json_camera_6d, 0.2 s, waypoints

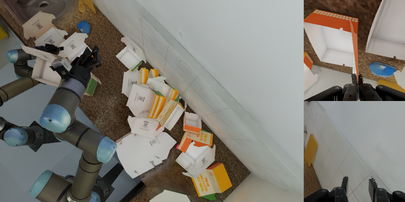R -218 -184 738, 17 -79 59, 90 -13 -43, 36. L -628 -367 1400, 65 -35 68, -70 -63 34, 3. Camera 1495, 0 -14 -99
{"right": {"position": [-0.218, -0.184, 0.738], "rotation": [-0.413, -0.597, -0.688, 0.895, -0.126, -0.428], "gripper": 0.036}, "left": {"position": [-0.628, -0.367, 1.400], "rotation": [-0.305, 0.698, 0.648, -0.700, -0.626, 0.344], "gripper": 0.003}}

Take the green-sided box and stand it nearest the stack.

{"right": {"position": [-0.218, -0.184, 0.738], "rotation": [-0.412, -0.598, -0.688, 0.895, -0.127, -0.427], "gripper": 0.036}, "left": {"position": [-0.628, -0.366, 1.401], "rotation": [-0.305, 0.699, 0.646, -0.700, -0.625, 0.345], "gripper": 0.000}}
